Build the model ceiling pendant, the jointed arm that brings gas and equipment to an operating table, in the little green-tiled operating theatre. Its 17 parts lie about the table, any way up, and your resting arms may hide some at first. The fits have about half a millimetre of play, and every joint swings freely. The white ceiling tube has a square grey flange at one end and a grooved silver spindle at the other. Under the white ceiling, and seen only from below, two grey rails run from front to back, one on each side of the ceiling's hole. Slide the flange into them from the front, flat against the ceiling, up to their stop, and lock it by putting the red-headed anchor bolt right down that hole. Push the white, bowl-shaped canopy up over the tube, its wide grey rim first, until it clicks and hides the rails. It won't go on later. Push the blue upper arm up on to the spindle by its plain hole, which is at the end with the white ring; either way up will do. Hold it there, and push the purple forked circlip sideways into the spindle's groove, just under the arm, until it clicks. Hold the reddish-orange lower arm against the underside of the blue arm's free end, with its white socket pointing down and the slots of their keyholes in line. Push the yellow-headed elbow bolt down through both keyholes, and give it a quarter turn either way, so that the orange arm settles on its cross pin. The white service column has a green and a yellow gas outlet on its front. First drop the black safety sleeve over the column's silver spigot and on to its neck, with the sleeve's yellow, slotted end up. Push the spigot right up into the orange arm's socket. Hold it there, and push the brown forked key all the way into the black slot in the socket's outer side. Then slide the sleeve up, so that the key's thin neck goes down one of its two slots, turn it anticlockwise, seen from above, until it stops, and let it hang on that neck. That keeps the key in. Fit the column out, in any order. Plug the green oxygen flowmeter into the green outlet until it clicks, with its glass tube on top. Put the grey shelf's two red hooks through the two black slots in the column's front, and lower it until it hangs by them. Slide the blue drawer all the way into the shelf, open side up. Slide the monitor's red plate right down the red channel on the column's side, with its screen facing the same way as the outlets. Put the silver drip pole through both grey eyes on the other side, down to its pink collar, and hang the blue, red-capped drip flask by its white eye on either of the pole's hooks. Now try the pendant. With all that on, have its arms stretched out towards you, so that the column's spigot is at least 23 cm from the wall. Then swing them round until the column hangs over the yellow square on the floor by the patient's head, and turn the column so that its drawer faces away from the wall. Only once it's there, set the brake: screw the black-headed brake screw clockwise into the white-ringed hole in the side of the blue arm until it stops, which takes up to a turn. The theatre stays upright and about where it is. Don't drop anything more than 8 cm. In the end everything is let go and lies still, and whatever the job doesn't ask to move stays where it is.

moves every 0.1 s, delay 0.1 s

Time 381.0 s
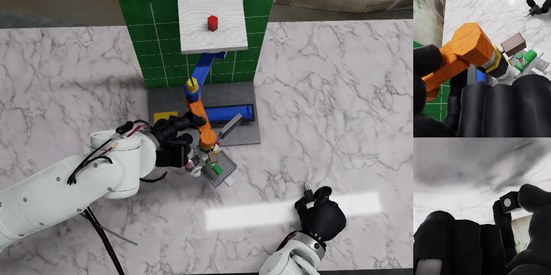C573 R566775295473565571407500464016e590710196 L498706320587499550498600505020e396682255

R499490501
R499490501
R499490502
R500490501
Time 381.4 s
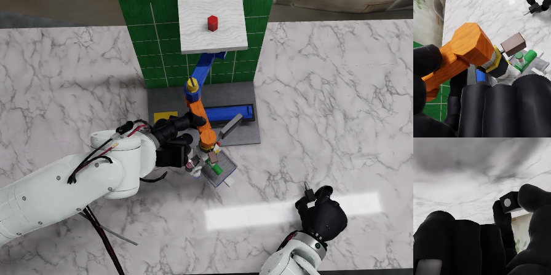C573 R566772295473565571407499465016e590709195 L498706320587500550498600505020e395680256

R500493501 Le497491502
R499497501 Le497492502
R499498501
R499498501
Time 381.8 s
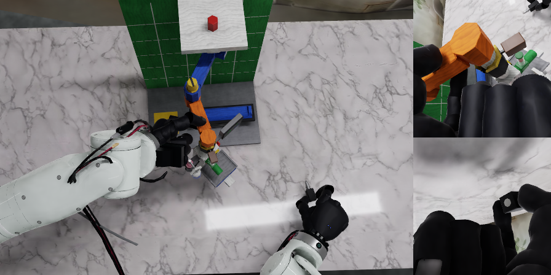C573 R566771295473565571407499465016e590709194 L498706320587500550497600505020e394678256

R499498501
R499498501
R499498501
hold
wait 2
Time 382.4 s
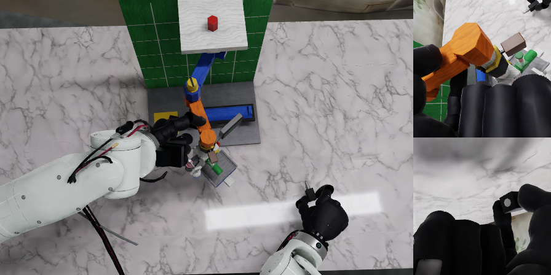C573 R566770295472565571407499464016e591708194 L498706321587500550497600505020e394678256

R496495503503498507490 L498500500
R492491505506497515490 L496500501500502500490
R491490504507496518490 L494500502500503500490
R490490503507496518490 L493500503500503500490
R491490504507496517490 L492500503501504500490
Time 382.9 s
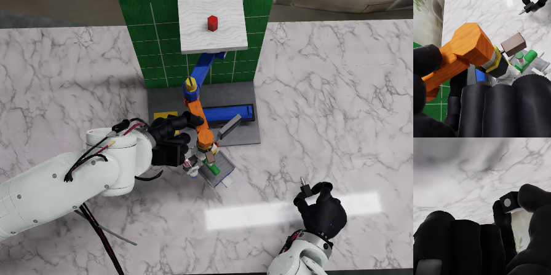C573 R562766297455549574411481459016e595705193 L496706321589499546498600505020e392677255

R491489504507496517490 L491500504501504500490
R491489504506495518490 L489500506500504500490
R490490504506495518490 L489500506500505500490
R490489505507495517490 L487500508500505501490
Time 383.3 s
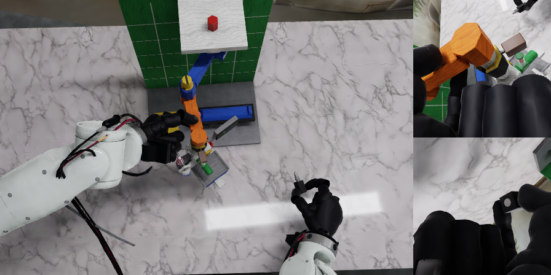C573 R557762299440528575421463450016e598702192 L493706322592498539499600505020e390676253

R490490504507495517490 L486500510500505501490
R491490504507495517490 L484500512501506500490
R491491504506495516490 L483500513501507500490e493487499
R491490505506495516490 L482501515500507500490e495485501
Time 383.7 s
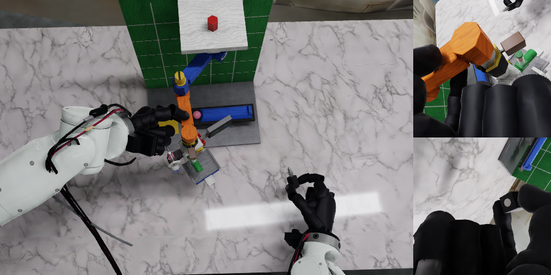C573 R552757301430504571437450441016e600700192 L488706324596498529501600505020e388673252

R491489505507494517490 L482501516500508501490
R491489505507494517490 L483501518500508501490
R491489506506494517490 L484501519500508500490
R489488507506494517490 L486501520500509500490e505484511
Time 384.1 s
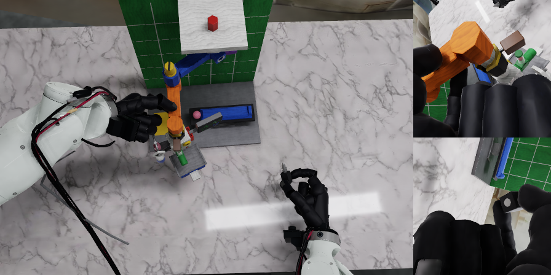C573 R547752303426480564456442431016e600700193 L482706329599498516501600505020e388669254

R489488507507494516490 L487501520500509500490e507478514
R489488507506494517490 L487501521500509501490
R488488506505494517490 L489501520500509501490
R486487507506494517490 L492501519499509501490
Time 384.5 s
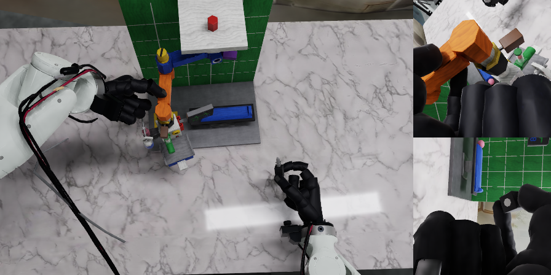C573 R542747305429456555478440423016e598703195 L478706336600497501502600505020e392663259

R486486507505493517490 L493500519499508500490e519475520
R486486507504493517490 L495500518499508500490e521474520
R485485508505493517490 L495501518501508502490
R484485508504493518490 L497500516500507501490
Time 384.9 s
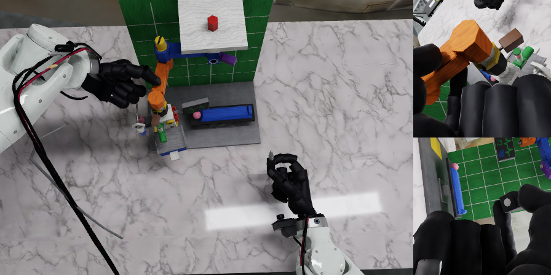C573 R536740308438436545501442418016e595707198 L475706343599497488503600504020e400656267

R484484508503492518490 L498500515500506500490
R483483508502492517490 L499501513500506501490
R483482509502492517490 L499501512500505501490e528493514
R481482509501492517490 L500500511500504501490
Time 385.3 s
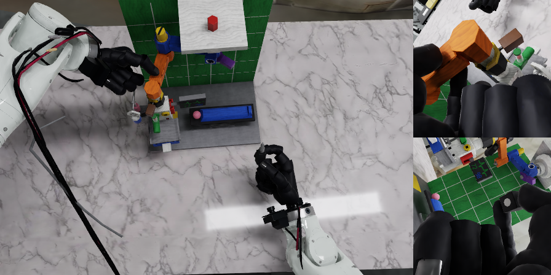C573 R529733311452420536525448419016e590711203 L474706348598497479504600504020e409654272

R481482509500491517490 L500501509500504501490
R481482509498491517490 L501501508500504500490
R481481509497491517490 L501501507500503500490
R480480509497490516490 L501501506499502500490
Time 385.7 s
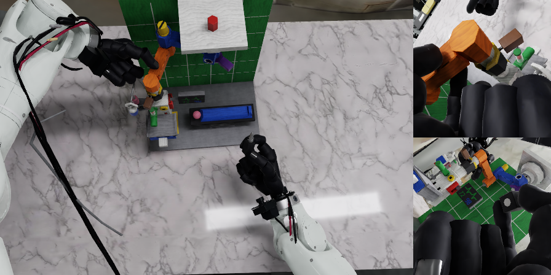C573 R521726315469412534547454425016e586714207 L474706351596497474504600504020e419654276

R480480509497490516490 L501501506499502500490
R481480509496491516490 L501502504
R481481508495490516490 L501502502
R481480508494490516490
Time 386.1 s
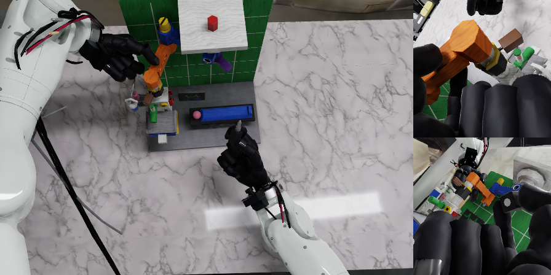C573 R514718318484409538567462436016e581716211 L475706352596497472504600503020e425656278

R482480508494490516490
R482480510494491516490
R484481513494491516490
R484481515494492516490
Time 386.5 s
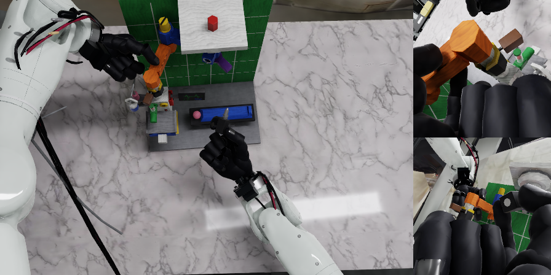C573 R506711322500411546582474450016e576718215 L475706352596497472504600503020e425656278

R485482515494492516490
R485482515492494517490
R486483516492496517490
R491489509496498510490
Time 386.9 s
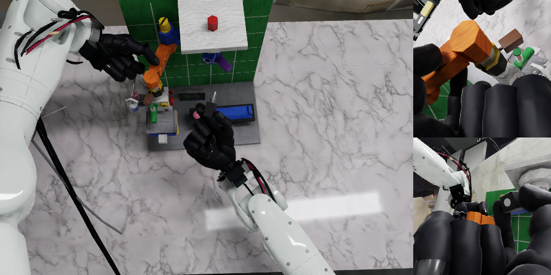C573 R500704328515419556591489460016e569720218 L475706352596497472504600503020e425656278

R494491508496500508490
R494492510493501510490
R491489508494500511490
R495493505497500507490
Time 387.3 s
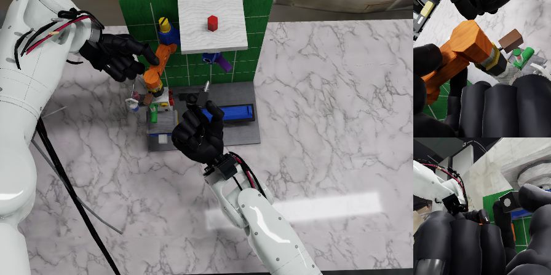C573 R497700331525426562592498460016e563721219 L475706352596497472504600503019e425656278

R497495505498501505490
R497496505497501505490
R497496505496501505490
R498495505497501505490
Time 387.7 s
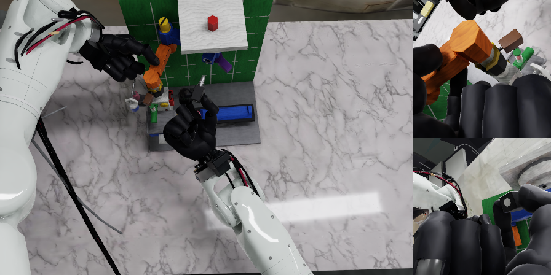C573 R495698333530430565592502460016e558722220 L475706352596497472504600503019e425656278

R497495505497501506490
R497495505497501506490
R498497504498501504490e497500503
R500499502e501499503
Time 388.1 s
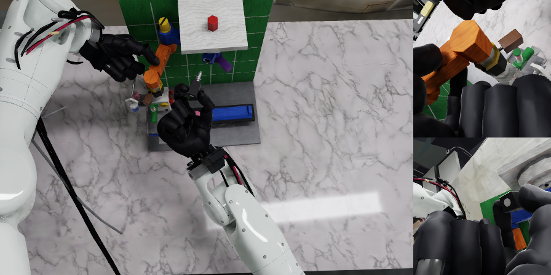C573 R494696335536435567591508459016e555722220 L475706352596497472504600503019e425656278

hold
hold
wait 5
R504500506498501501490
R506500510497502502490
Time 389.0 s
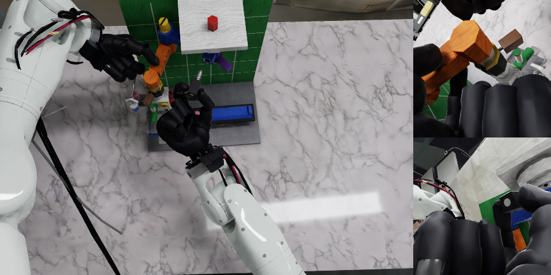C573 R494697335536436568591508459016e555722221 L475706352596497472504600503019e425656278

R505499508498502502490
R504500507
R504501508499501501490
R504500507
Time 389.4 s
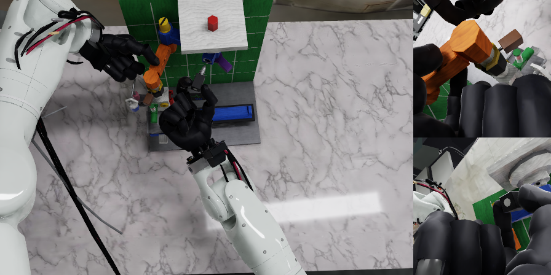C573 R496697338539439568590509456016e554722222 L475706352596497472504600503019e425656278

R502499506
R503499507
R503499508
R503499508
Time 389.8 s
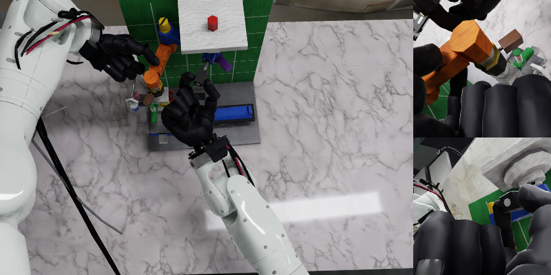C573 R497697341540439568589509456016e554722224 L475706352596497472504600503019e425656278

R501500505
hold
hold
hold
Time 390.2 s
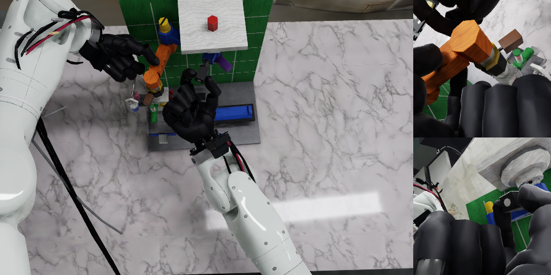C573 R497697342540439569590509456016e554722225 L475706352596497472504600503019e425656278

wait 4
R501500501
R501500502
R501500503
R501500503
R502500503
R501500502
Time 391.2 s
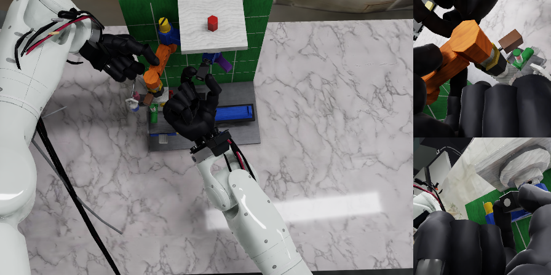C573 R498697343539439569590509456016e554721225 L475706352596497472504600503019e425656278

R501500502
hold
hold
hold
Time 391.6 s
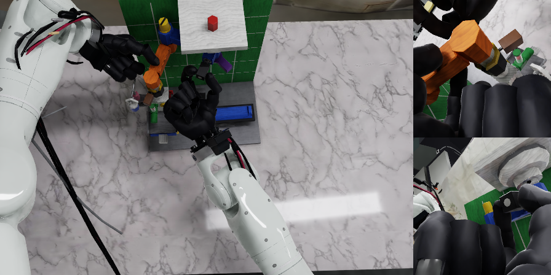C573 R498697344539439569590509456016e554721226 L475706352596497472504600503019e425656278

hold
R501500501
R501500502
R501500502
R501500502
R501499502502500507490
R500499501504500513490
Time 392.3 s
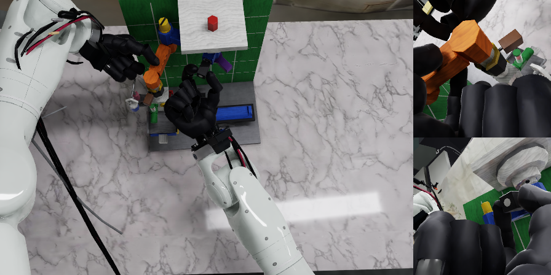C573 R498697345542440568589513457016e552721227 L475706352596497472504600503019e425656278

R500500501506501515490
R500500501506501515490
R500500502506500515490
R500499502506500515490
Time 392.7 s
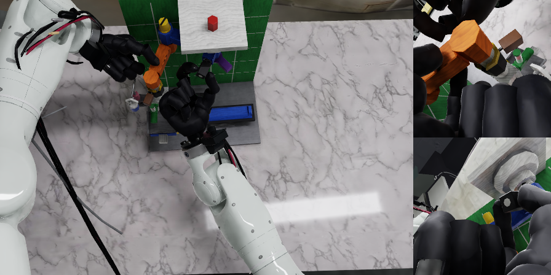C573 R498696344555445563584535458016e545720230 L475706352596497472504600503019e425656278

R501499502506500515490
R501499501506500515490
R501499501506501515490
R501499502506501515490
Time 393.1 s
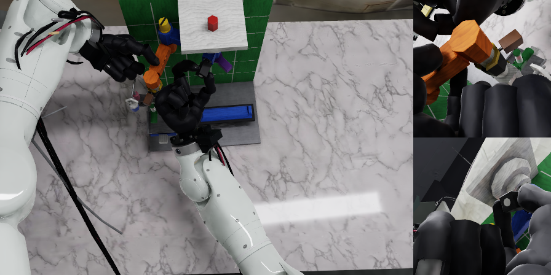C573 R498696345566454559574556462016e538718234 L475706352596497472504600503019e425656278

R500500502503500509490
hold
hold
hold
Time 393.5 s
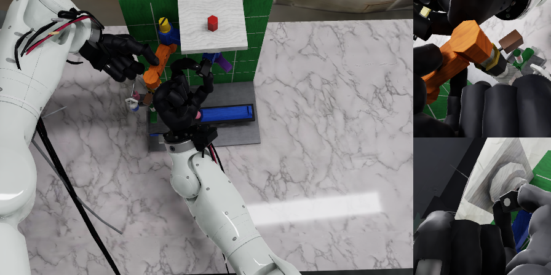C573 R498696345569457558569563464016e534716237 L474706352596497472504600503019e425656278

R500500500500500500517
R500500500500500500517
R500500500500500500513
hold
hold
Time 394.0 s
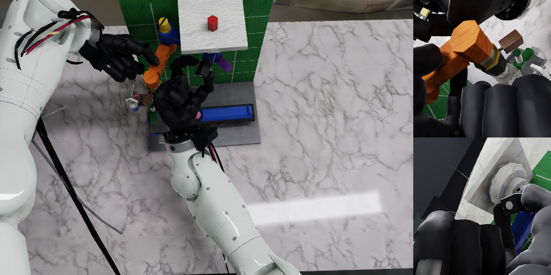C573 R498696345570458558569563464025e535716236 L474706352596497472504600503019e425656278

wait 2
R500500499496499492506
R501500499493497485506
R504501497492497483509
R503498497492497483507
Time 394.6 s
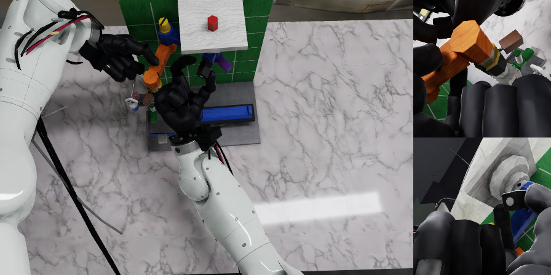C573 R498697345559451564580547462032e541719232 L474706352596497472504600503019e425656278

R502498496491497483500
R503497496491497484500
R503497497491497484500
R503496498491497484500
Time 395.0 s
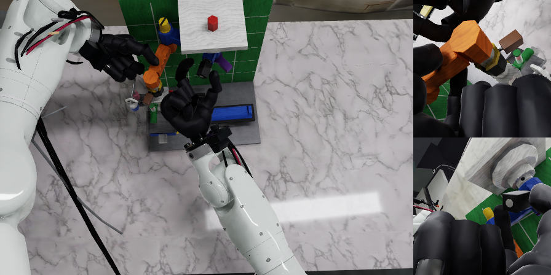C573 R498697345543448574590520461035e552721226 L474706352596497472504600503019e425656278

R504496497491498484500
R503495497491498484500
R502495498491498484500
R502494498491499484500
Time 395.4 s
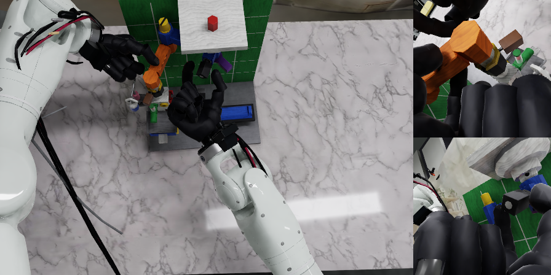C573 R498697344528451583593492464035e560721225 L474706352596497472504600503019e425656278

R503494499491499484500e511498503
R502493499491499484500e509497506
R503494500491501484500
R502493499491501483500
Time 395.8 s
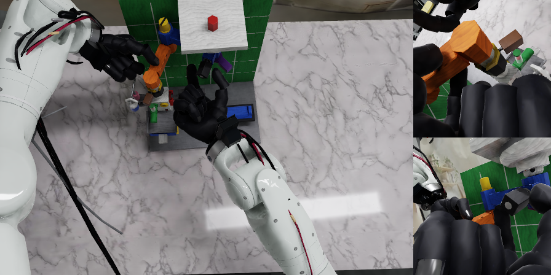C573 R499697345516459590588464468035e564720227 L474706352596497472504600503019e425656278

R500494498491501483500
R500494499491502484500
R499495499491502484500
R499494500491502483500
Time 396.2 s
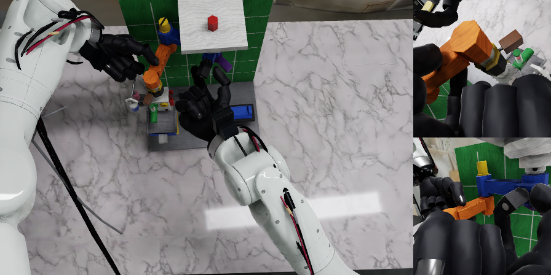C573 R500697344510470595575440473035e566716235 L474706352596497472504600503019e425656278

R499494500492503483500
R499494500492503483500
R497495499495501490500
R498495501
